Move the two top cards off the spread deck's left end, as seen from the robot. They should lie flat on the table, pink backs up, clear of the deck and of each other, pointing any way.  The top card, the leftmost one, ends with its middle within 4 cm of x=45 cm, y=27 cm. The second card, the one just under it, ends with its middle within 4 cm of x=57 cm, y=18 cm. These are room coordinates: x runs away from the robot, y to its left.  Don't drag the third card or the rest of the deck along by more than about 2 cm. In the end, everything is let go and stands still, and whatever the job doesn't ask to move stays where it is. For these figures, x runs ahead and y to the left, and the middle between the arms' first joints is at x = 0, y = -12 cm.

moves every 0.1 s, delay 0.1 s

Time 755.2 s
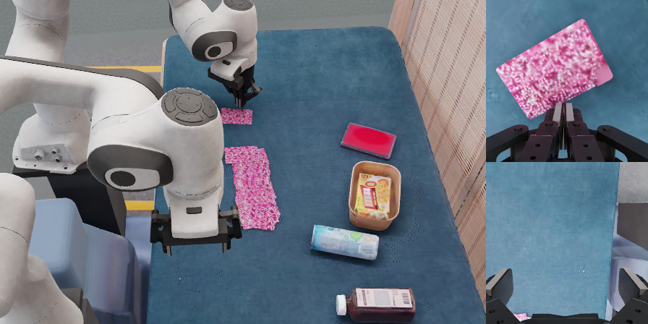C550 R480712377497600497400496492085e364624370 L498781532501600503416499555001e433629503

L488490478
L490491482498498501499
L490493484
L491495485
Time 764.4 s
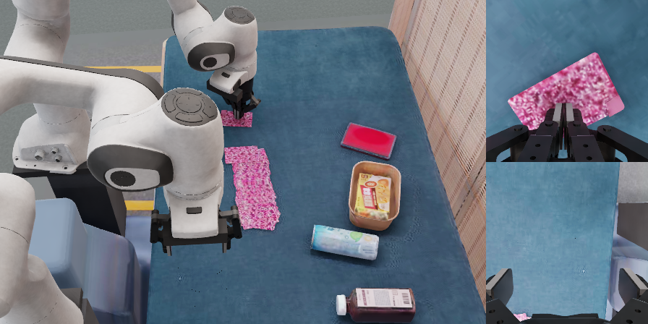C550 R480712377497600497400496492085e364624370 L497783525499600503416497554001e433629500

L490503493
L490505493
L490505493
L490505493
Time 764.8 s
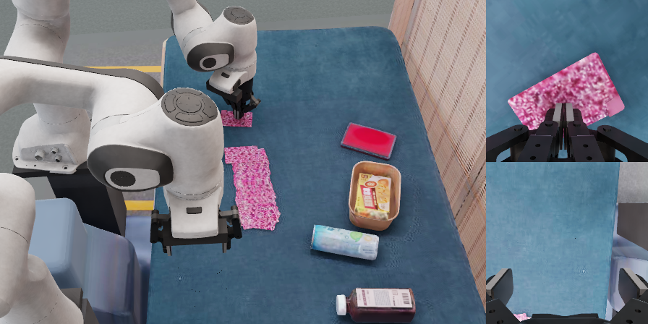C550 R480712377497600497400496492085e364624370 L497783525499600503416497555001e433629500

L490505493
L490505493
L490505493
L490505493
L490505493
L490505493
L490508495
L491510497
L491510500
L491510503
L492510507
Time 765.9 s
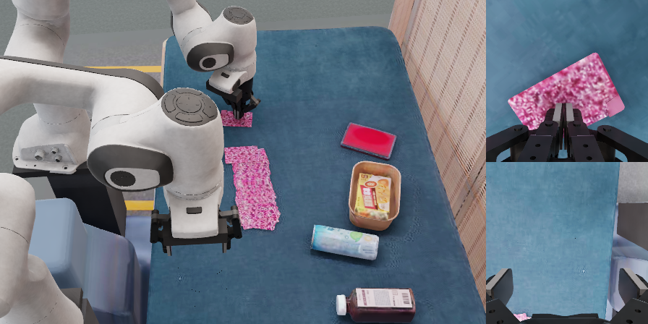C550 R480712377497600497400496492085e364624370 L497783525499600503416498554001e433629501

L492510511
L493510516
L493510522
L494510528
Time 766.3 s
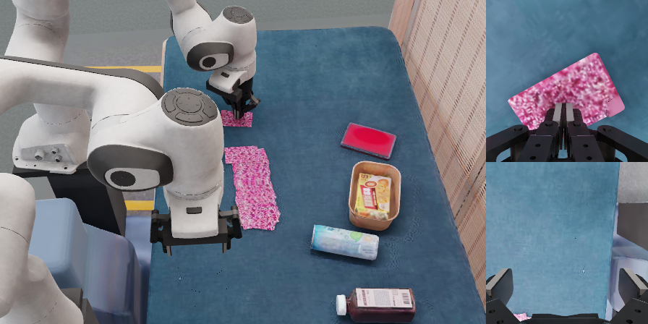C550 R480712377497600497400496492085e364624370 L497783525500600503416498554001e433630502

L495510532
L495511532
L496511529
L496511527
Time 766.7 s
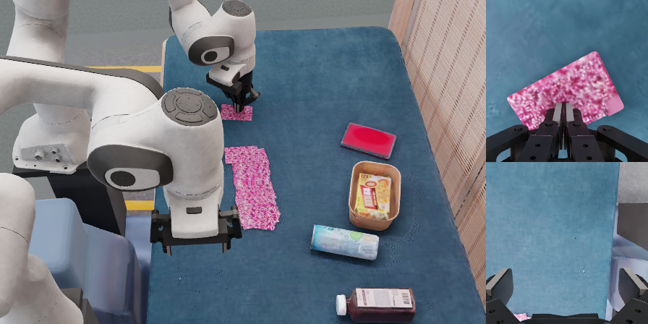C550 R480712377497600497400496492085e364624370 L497783532500600503416499554001e434630504

L497510526
L496510520
L496510519
L495510517
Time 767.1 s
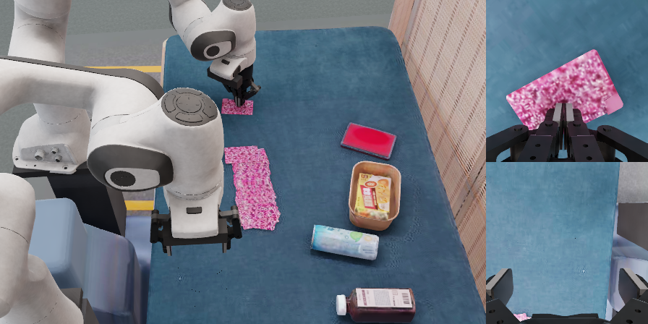C550 R480712377497600497400496492085e364624370 L498783538501600503416499554001e434631506

L495510517
L495510515
L495510515
L495510515
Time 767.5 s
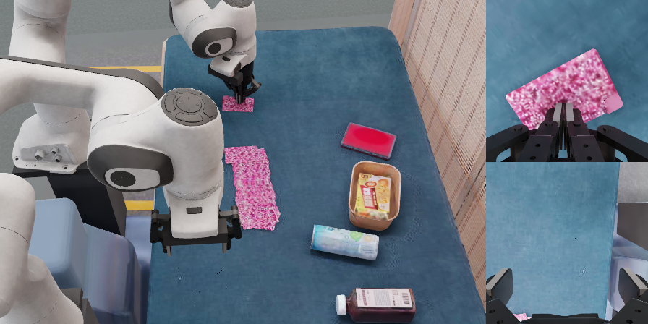C550 R480712377497600497400496492085e364624370 L498783540501600503416499554001e435631507

L495510516
L495510515
L495510512
L494510509
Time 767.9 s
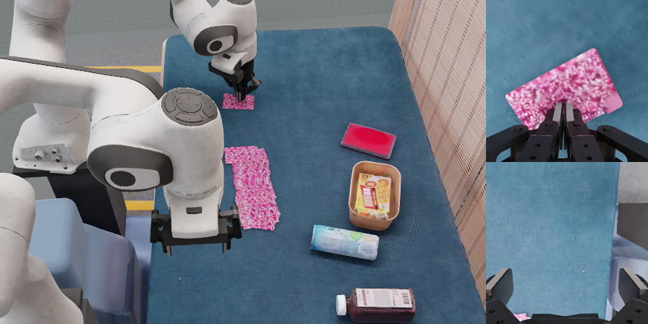C550 R480712377497600497400496492085e364624370 L498783543501600504416499554001e435631508

L494510507
L494510507
L494510507
L494510507
L494510507
L494510507
L495495505
L497479503
L496470494501501500499
L494461483501503499499
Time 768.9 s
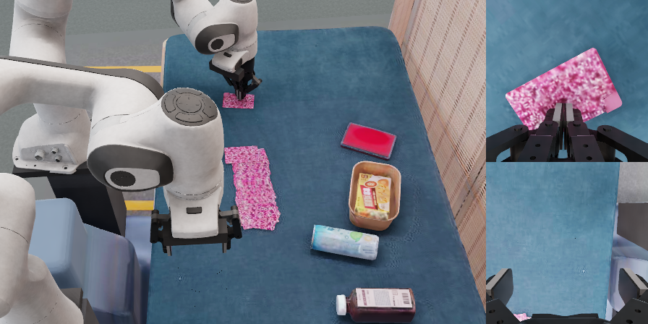C550 R480712377497600497400496492085e364624370 L498782544500600503416498554001e434631508

L492463466501504497499
L487469452501505496499
L482477446501505496499
L480484443501505496499
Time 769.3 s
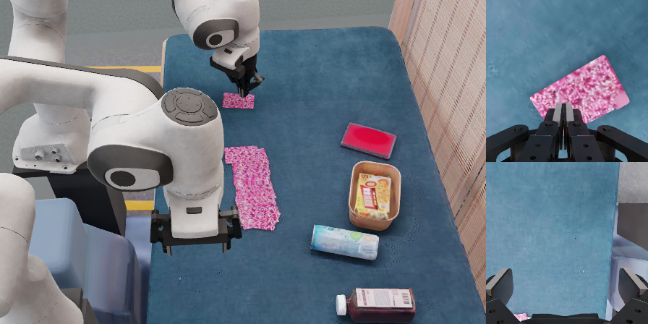C550 R480712377497600497400496492085e364624370 L499775535502600503419500559001e429627505

L480488444501504495499
L482489446501504495499
L482489447500504495499
L483488447500505495499
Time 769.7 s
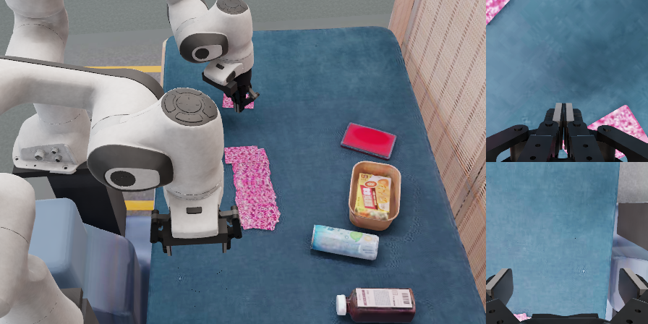C550 R480712377497600497400496492085e364624370 L497775520505600503422502563001e425625501

L484487448500505494499
L483487448500504494499
L483487447500504494499
L482488448500504494499
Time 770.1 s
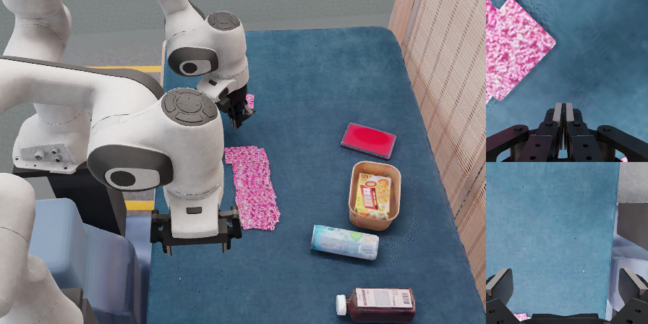C550 R480712377497600497400496492085e364624370 L495775505508600502426504567001e423624497

L483492452500504495499
L484495459500504495499
L485497466500503495499
L487498473500502496499
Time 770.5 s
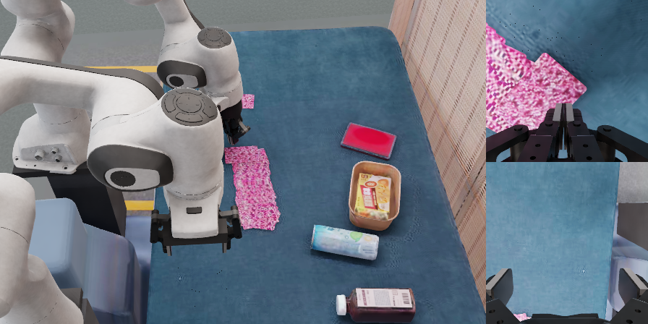C550 R480712377497600497400496492085e364624370 L493776493511599502430506571001e422623494

L488498480500501497499
L490501487500501497499
L491504492500500497499
L491507494499500497499
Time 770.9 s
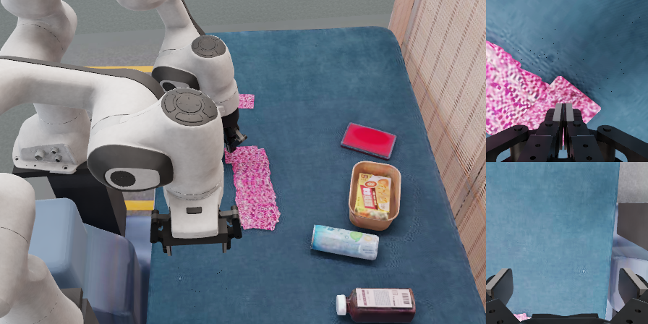C550 R480712377497600497400496492085e364624370 L492776488513599502432507573001e422624493

L491509494
L491510493499501498499
L492509493
L493507493
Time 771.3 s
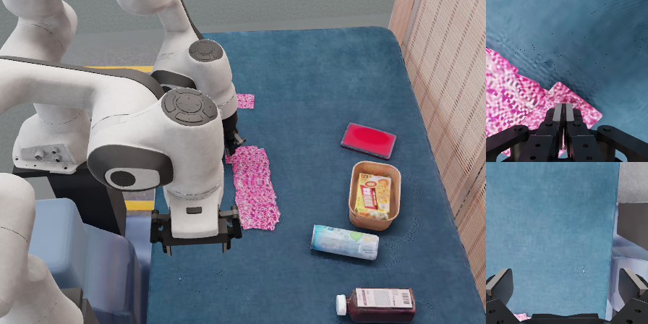C550 R480712377497600497400496492085e364624370 L491779488513599502432508573001e425625492

L494503494
L495500495
L495498495
L496497495
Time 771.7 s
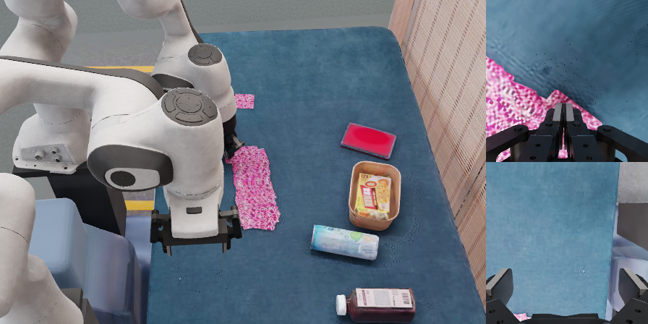C550 R480712377497600497400496492085e364624370 L491781488513599502432508573001e426626492

L496497495
L496497495
L496497495
L496497495
L495498496
L494498496
L495498498
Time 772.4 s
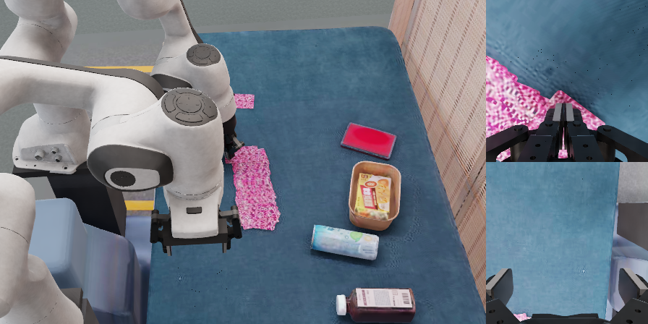C550 R480712377497600497400496492085e364624370 L491781487515599501433509574001e426626492

L496498498
L497497498
L497497498
L497497498
L497497498
L497497498
L497497498
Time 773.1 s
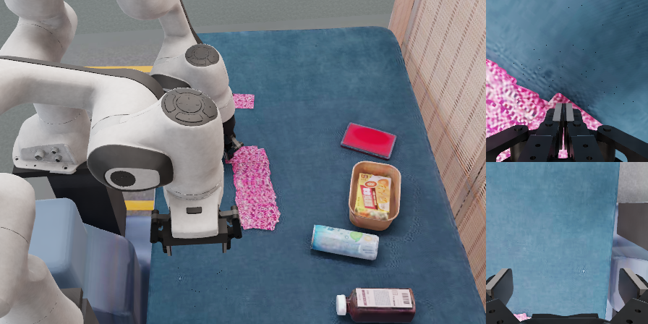C550 R480712377497600497400496492085e364624370 L490781487515599501433509573001e426626492

L497497499
L498497499
L499497500
L499497500
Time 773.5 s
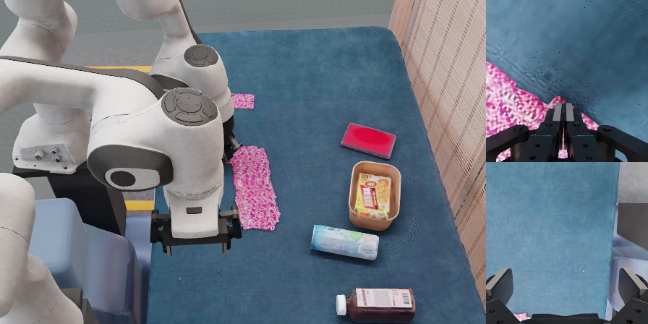C550 R480712377497600497400496492085e364624370 L490781486515599501433509573001e426625493

L499497500
L499497500
L499497500
L502495504497497502499
L505493509494494505499
L507493515491492507499
L511493521491493508499
L512494521492494507499
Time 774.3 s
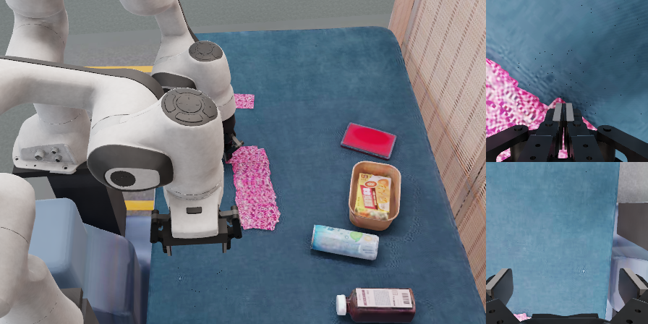C550 R480712377497600497400496492085e364624370 L490780488510599495427511568001e426625497

L511496516493495506499
L508498508494497505499
L507501504494497505499
L507503503494497505499
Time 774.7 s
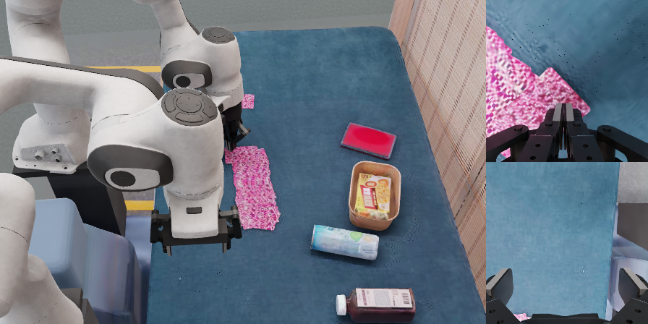C550 R480712377497600497400496492085e364624370 L492779493506599491423510563001e425625502

L508505504493497505499
L508505504493498505499
L508506502494499504499
L507506499495500502499
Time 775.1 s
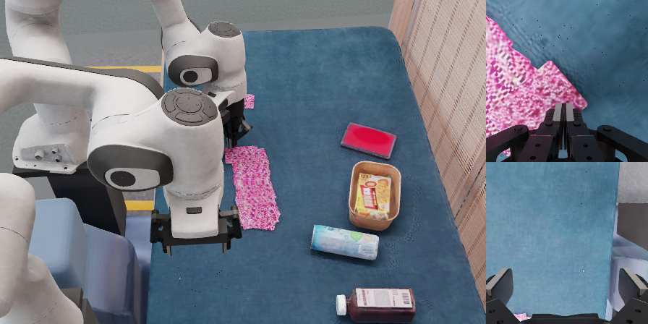C550 R480712377497600497400496492085e364624370 L492778495502599488420509559001e425625504

L507507497496501502499
L505506496496501502499
L506506496496501501499
L506505497496501501499
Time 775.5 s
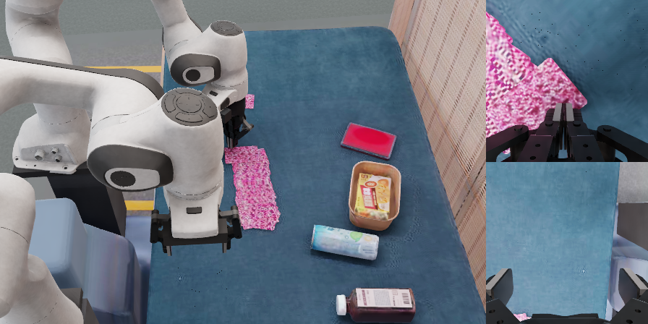C550 R480712377497600497400496492085e364624370 L493779495502599488420509559001e425625504

L506505497496501501499
L506505498497501501499
L506505498497501501499
L506505498497501501499
L506505498497501501499
L506505498497501501499
L505505498497501501499
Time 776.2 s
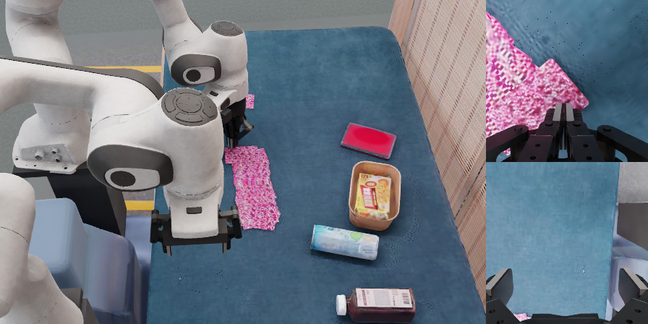C550 R480712377497600497400496492085e364624370 L493779494502599487420510559001e426626504

L504505499497500501499
L502503499
hold
hold
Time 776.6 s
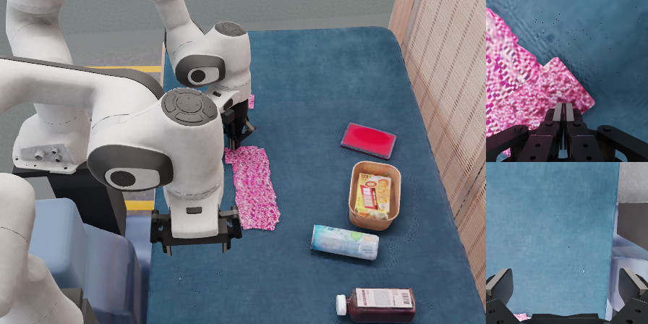C550 R480712377497600497400496492085e364624370 L494780494501599485420510559001e428627505

hold
hold
hold
hold
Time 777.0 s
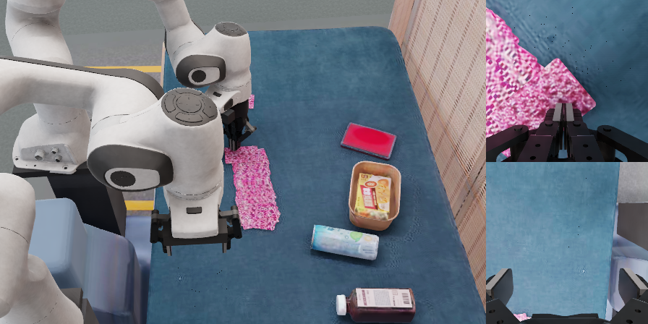C550 R480712377497600497400496492085e364624370 L494780494501599484420510559001e428627506

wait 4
L500501500
L501503499
L501505499
L501507499
L501509499
L502511499
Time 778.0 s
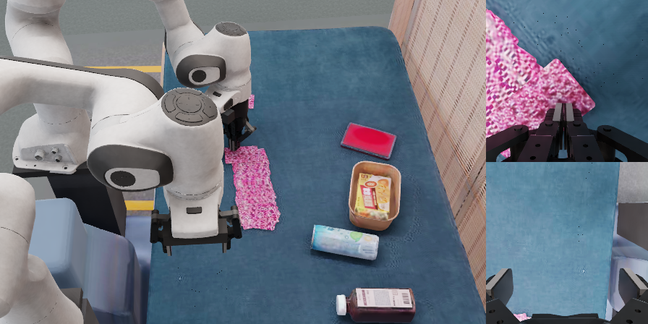C550 R480712377497600497400496492085e364624370 L494781494501599484420510559001e428627506

L503509500
L503508500
L504506501
L503505501
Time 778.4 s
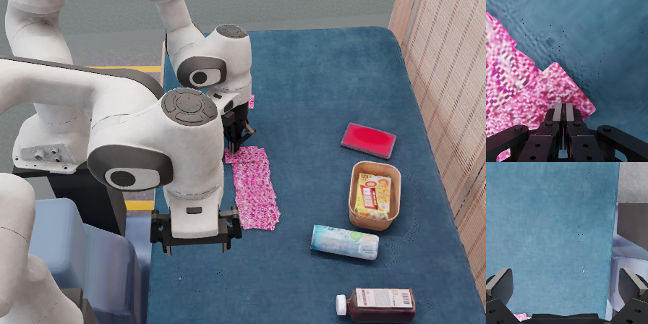C550 R480712377497600497400496492085e364624370 L494782493500599483420510559001e429628506

L503504502
L503504502
L503504502
L503504502
L503504502
L502504501
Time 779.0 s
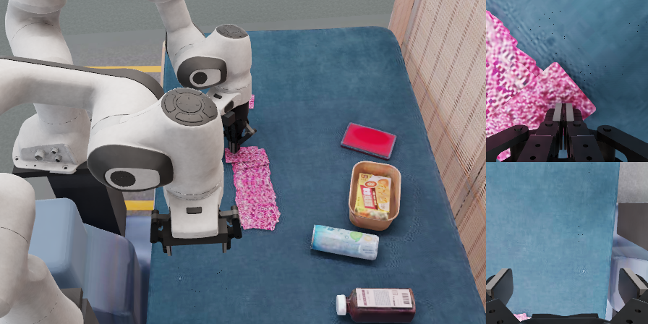C550 R480712377497600497400496492085e364624370 L494782493501599483420511559001e430628507

L501504501
L501504500
L501503500
L502506503
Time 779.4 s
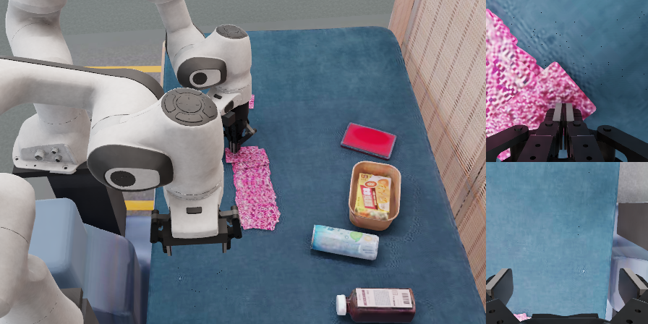C550 R480712377497600497400496492085e364624370 L494782494501599484420510559001e430628507

L502509505
L503509509
L504508512
L505509516502500500499
L506509520
L507509522
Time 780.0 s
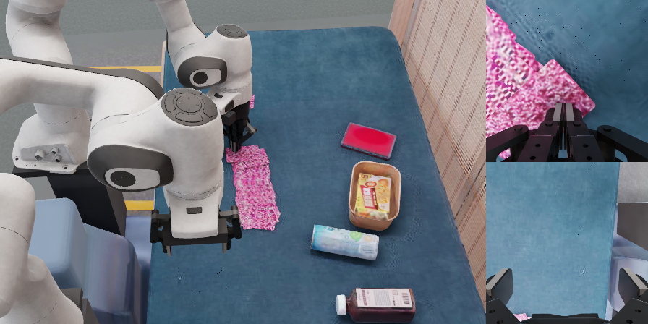C550 R480712377497600497400496492085e364624370 L495782496501599485420510559001e430628507

L506508521503500501499
L506508521503500501499
L507508523504500501499
L510508525505499501499
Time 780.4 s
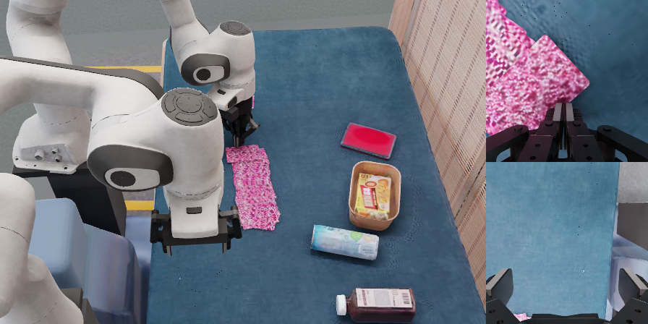C550 R480712377497600497400496492085e364624370 L497783500501599487421509560001e431629507

L500500500500500500499
hold
hold
hold
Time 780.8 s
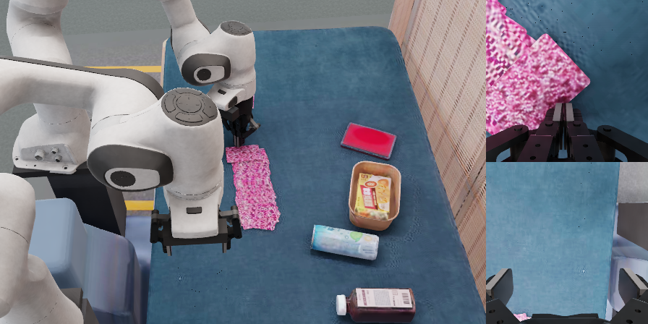C550 R480712377497600497400496492085e364624370 L497783499501599487421509561001e431629507

hold
L500493501
L500487501
L498487497
L496487494499499500499
L493487491
L492487489
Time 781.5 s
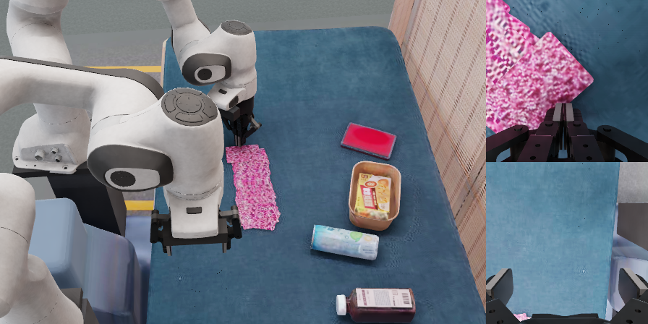C550 R480712377497600497400496492085e364624370 L498782499502599486421510560001e431629507

L491487491499499501499
L490490492
L489492493
L489493494
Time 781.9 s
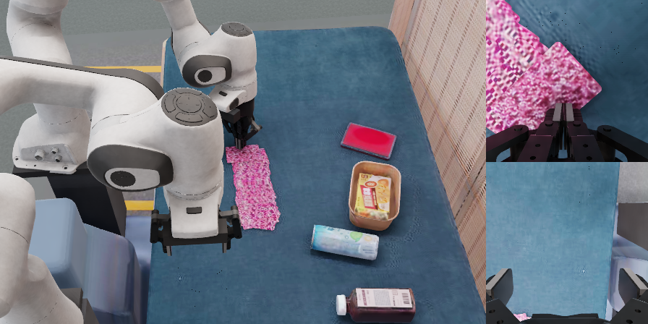C550 R480712377497600497400496492085e364624370 L498782496502599485421511560001e431629507

L489493495
L490492495
L491492496
L492492496
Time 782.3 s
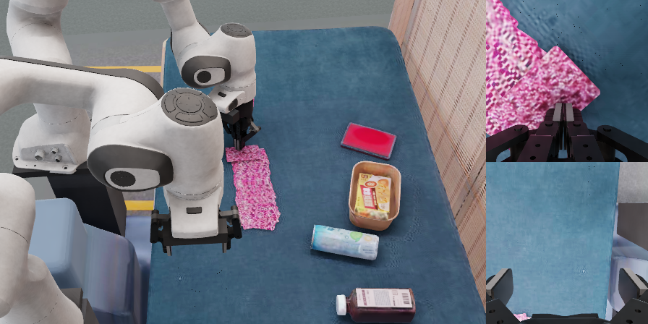C550 R480712377497600497400496492085e364624370 L497782496501599485421510561001e431629507

L492492496
L492492496
L492492496
L492492496
L492492497
L493492499
L496493501
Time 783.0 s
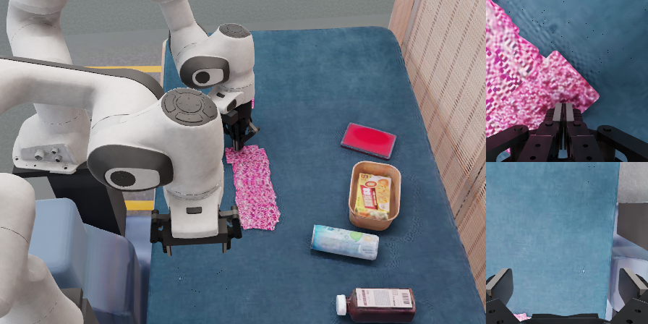C550 R480712377497600497400496492085e364624370 L496782495501599485421510560001e430628506

L498495502
L500498501
hold
hold
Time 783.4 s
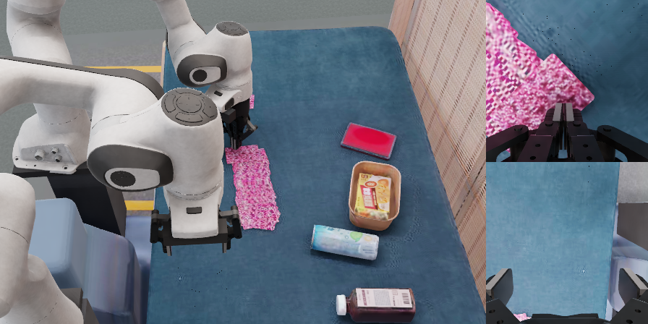C550 R480712377497600497400496492085e364624370 L495780495502599486421510560001e428627505

hold
L502502499
L503504498
L503506498
L503508499
L503510499
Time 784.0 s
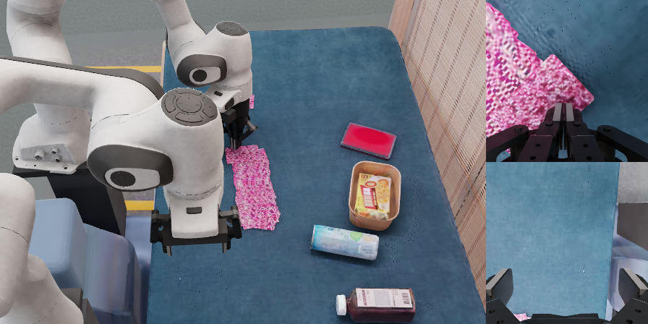C550 R480712377497600497400496492085e364624370 L495780495501599485420510559001e428627505

L503512499
L503512499
L503512499
L504512499
L504511499
L505510499
L506508500
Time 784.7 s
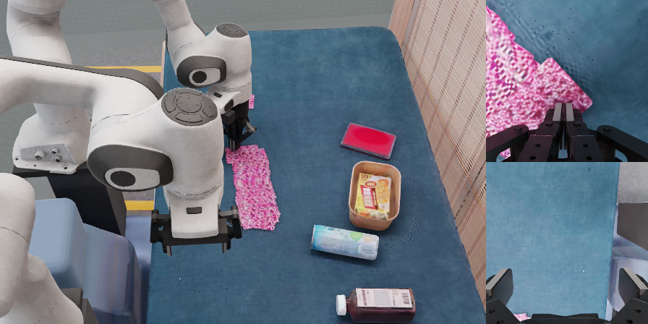C550 R480712377497600497400496492085e364624370 L494782495500599485420509559001e429627505

L507507500
L507506500
L507506500
L507506500
L507506500
L507506500
L506506500
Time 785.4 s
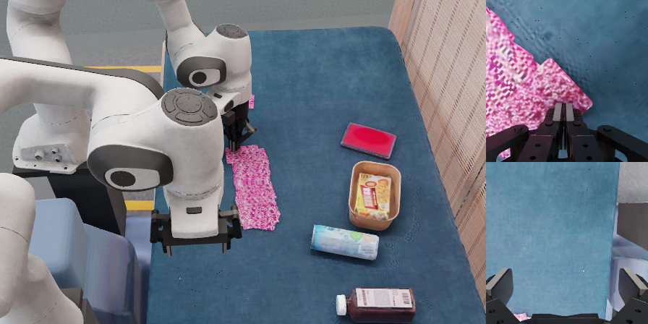C550 R480712377497600497400496492085e364624370 L494782495501599485420510559001e429628506

L505505500
L504503501
L504503501
L504503501
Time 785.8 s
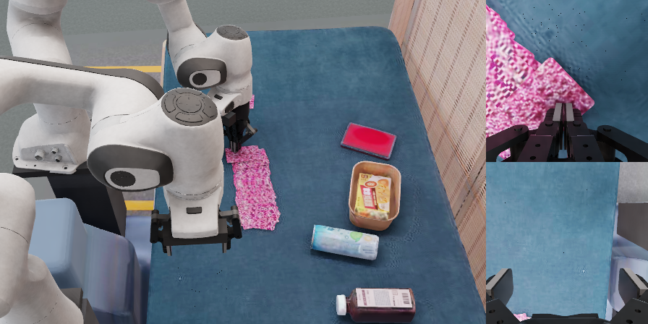C550 R480712377497600497400496492085e364624370 L495782495501599485420510560001e430628506

L506504502
L508504503
L511505504
L512505505
L513505506
L513505506
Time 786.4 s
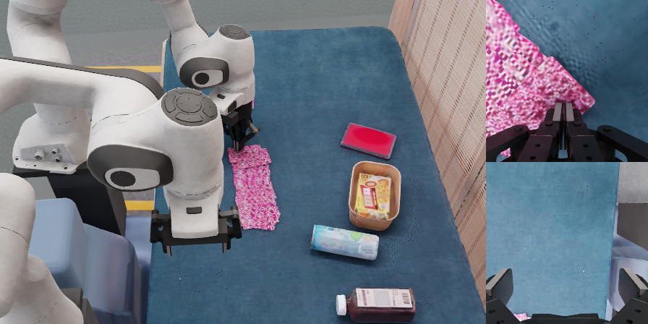C550 R480712377497600497400496492085e364624370 L497782495502599486420510560001e431629506

L511505506
L511505506
L510504507500500501499
L510504507
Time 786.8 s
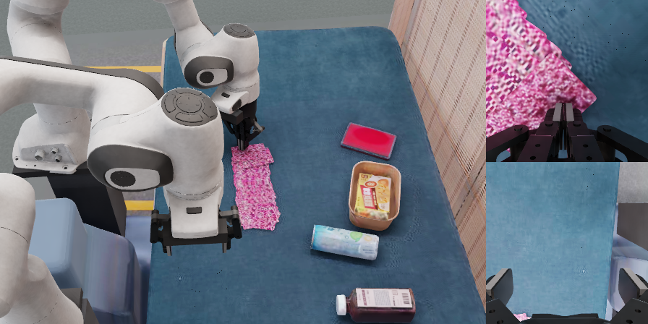C550 R480712377497600497400496492085e364624370 L500782497502599486420510560001e432629507

L508505506
L505504504
L503504503
L502504503
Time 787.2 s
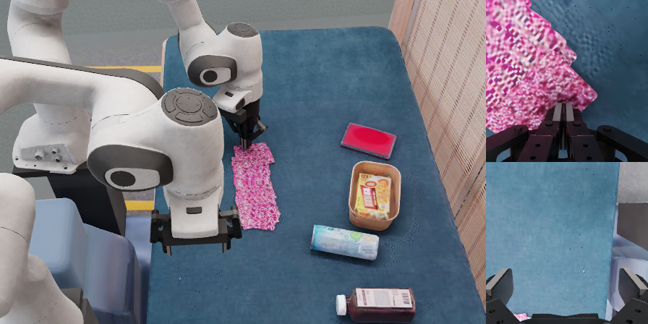C550 R480712377497600497400496492085e364624370 L502783497502599486420510559001e433630507

L502504503
L502504503
L502504503
L502504503
L499505502
L496505501
L491505500
L487505498
L482505497
L476505496
L476505496
L472505495
